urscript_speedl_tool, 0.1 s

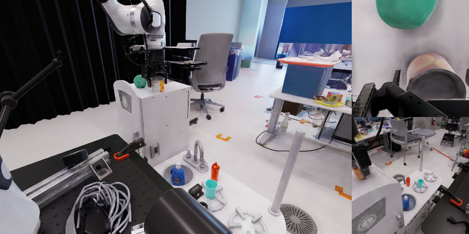R -87 219 810, 0 100 1, 74 0 68, 87. Camera 619, 0 43 90, 100 0 0

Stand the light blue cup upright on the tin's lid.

speedl(in_tool([0.001, -0.005, -0.088, 0.00, 0.00, 0.00]), a=5)
rq_move(0)
